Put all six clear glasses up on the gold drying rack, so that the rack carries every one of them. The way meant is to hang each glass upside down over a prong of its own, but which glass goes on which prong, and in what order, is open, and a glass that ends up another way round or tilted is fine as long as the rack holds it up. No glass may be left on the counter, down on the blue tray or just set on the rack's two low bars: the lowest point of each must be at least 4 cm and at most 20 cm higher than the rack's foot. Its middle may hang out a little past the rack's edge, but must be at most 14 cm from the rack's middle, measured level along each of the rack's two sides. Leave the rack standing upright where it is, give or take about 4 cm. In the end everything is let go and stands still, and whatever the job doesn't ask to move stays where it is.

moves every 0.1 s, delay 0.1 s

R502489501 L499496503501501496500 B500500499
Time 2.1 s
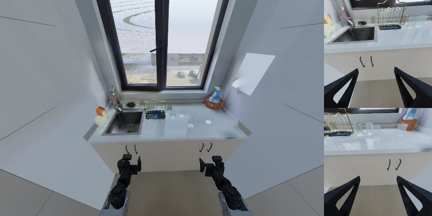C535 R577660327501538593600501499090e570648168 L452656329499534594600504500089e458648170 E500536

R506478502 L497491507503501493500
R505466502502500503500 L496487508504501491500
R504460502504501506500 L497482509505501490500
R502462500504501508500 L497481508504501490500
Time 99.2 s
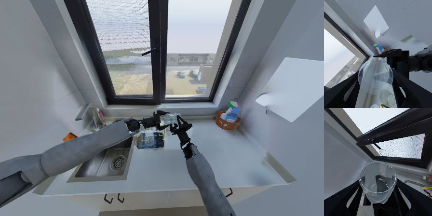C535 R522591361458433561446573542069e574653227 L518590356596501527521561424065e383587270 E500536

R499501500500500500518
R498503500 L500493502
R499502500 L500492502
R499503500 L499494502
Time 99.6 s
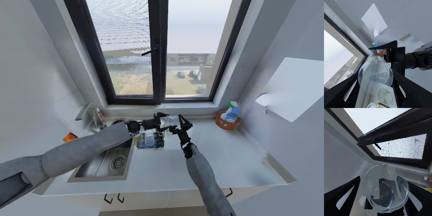C535 R523591361459432561446572543089e574653227 L518592356596503527520561423065e383588270 E500536

R499502500 L500496501
R504510492 L490494494
R509518484 L480491488
R514527479502501496500 L474491494496501506490
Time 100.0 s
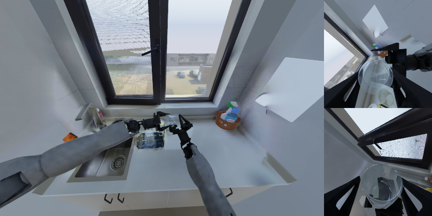C535 R523591360459432561445571544089e575653226 L517590354597501526520561423065e382587269 E500536

R516534478503501491500 L473494506490500512490
R514530489505502486500 L480494519489499514490
R512524499507503484500 L484492526490499514490
R507521508508503483500 L487497527489501514490
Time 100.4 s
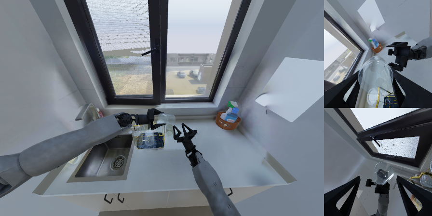C535 R528602353452434557456575549089e584653219 L507589356595520524510552415065e378579267 E500536

R507518512509503483500 L489499527489501514490
R505518514509503483500 L489502526489500514490
R504519514509503483500e518495519 L489503525489500514490e515495523
R503520513509503483500e516495518 L488504524488501513490e516495523
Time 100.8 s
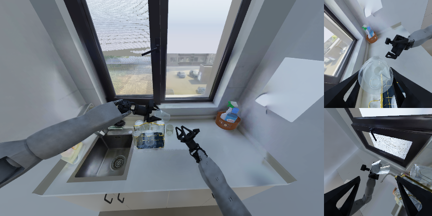C535 R531609356441439552474576559089e592652224 L502590365590540519501540408065e380575274 E500536

R504519513509503483500 L488507524488501513490
R503519513509502483500 L487508523488501514490
R505519513509503483500 L487506524489500515490
R505519513509503483500 L486504524489500514490
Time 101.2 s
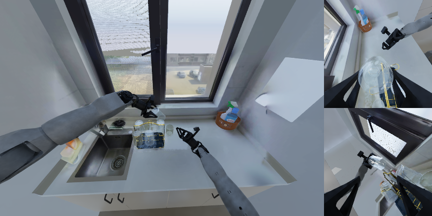C535 R531618362428449547496571571089e600649232 L495594375579561507493520402065e387571284 E500536

R504520512509503483500 L487506523489501514490
R504520512509503483500 L486509521488501514490
R505519512509503483500 L487510521488500515490
R505519512509502483500 L487509520488500514490
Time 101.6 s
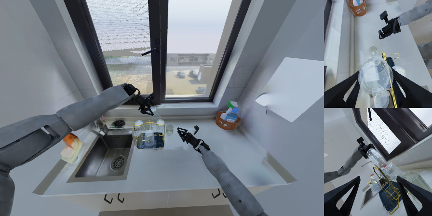C535 R532626366419462545515560579089e606646237 L488598383565576495490502401065e396565294 E500536

R505519512509502483500 L488509520489500514490
R505519512509503483500e509494512 L488512519488500514490
R505519512509503483500e507494510 L488514517488500515490
R504520512509503484500 L493513512490500512490
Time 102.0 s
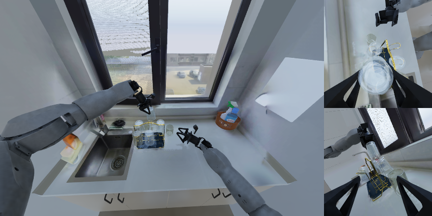C535 R534634370413476543531543585089e611643242 L481604390548585481490484402065e406560302 E500536

R504519512509503484500 L497511507492500510490
R505519513509503483500 L500506503495500505490
R506517513508503484500 L500502501498500502490
R504510510505502490500 Le501494501
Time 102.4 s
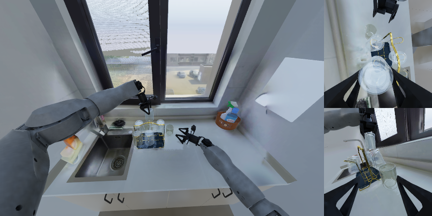C535 R535642374411491545542524588089e614641246 L480608393539588474492475404065e414558308 E500536

R502508508505502492500 L499500498e500493500
R500511507505502492500 L498498500
R500511506504501492500 L499497500
R501508506503501493500
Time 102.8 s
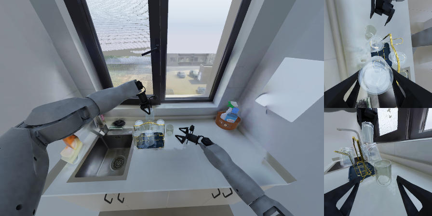C535 R535646377411498546546512588089e616639248 L481607393539588473492475404065e415557308 E500536

R502504506502501495500 L499502499
R500503505503501496500 L499502499
R498505505503502495500
R497507505503502494500
